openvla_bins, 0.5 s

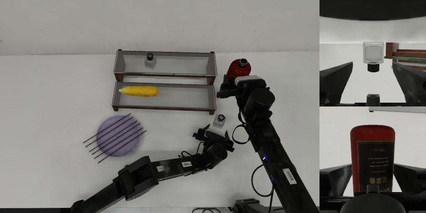R 271 -106 752, -8 -77 63, -100 9 -2, 69. L 251 100 919, 40 -62 67, -91 -36 21, 72. Camera 906, -2 -47 -88

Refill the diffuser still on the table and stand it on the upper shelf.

128 128 128 128 128 128 82 140 109 149 128 128 128 209
